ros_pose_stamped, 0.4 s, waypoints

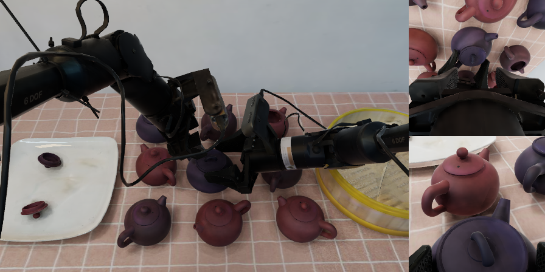R 423 15 51, 23 88 -41, 97 -25 1, 68. L 420 53 121, 20 -43 -88, 97 22 12, 58. Camera 17 33 554, 69 1 -73, 0 -100 -1
right_pose: {position: {x: 0.4227, y: 0.0148, z: 0.0514}, orientation: {x: -0.663, y: -0.516, z: -0.430, w: 0.331}}
right_gripper: {position: 0.0684}
left_pose: {position: {x: 0.4196, y: 0.0529, z: 0.1215}, orientation: {x: 0.616, y: 0.748, z: -0.105, w: 0.223}}
left_gripper: {position: 0.0576}

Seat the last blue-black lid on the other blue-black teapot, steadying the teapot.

right_pose: {position: {x: 0.4232, y: 0.0114, z: 0.0879}, orientation: {x: -0.657, y: -0.523, z: -0.438, w: 0.322}}
right_gripper: {position: 0.0690}
left_pose: {position: {x: 0.4244, y: 0.1031, z: 0.1384}, orientation: {x: 0.611, y: 0.751, z: -0.099, w: 0.231}}
left_gripper: {position: 0.0623}
